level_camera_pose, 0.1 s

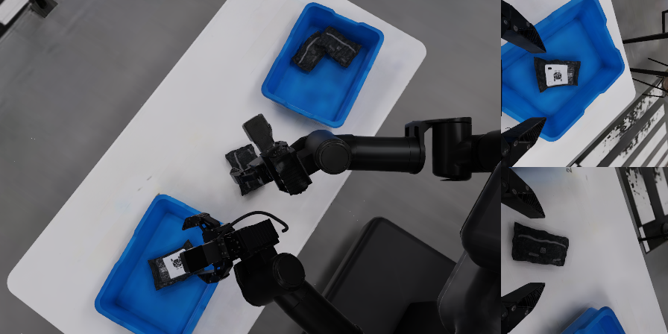R -2 1221 382, -33 86 38, 82 6 57, 104. L -144 1179 144, -60 80 -1, -32 -23 92, 104. Camera 1298, 0 96 28, 100 0 0
R500805346467586538582506557104 L464795286440580499468477592104

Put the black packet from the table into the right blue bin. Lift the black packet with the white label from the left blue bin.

R499807346471589536583504556104 L463796286444583497463478590104
